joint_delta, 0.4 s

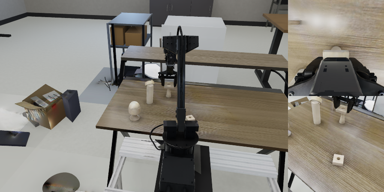R joints 8 24 -1 2 64 2, 380 60 69, 3 0 -100, 9 -100 1, 42. Camera -534 18 548, 84 15 -52, 17 -99 0

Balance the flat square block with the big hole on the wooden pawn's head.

R500501500500501500508
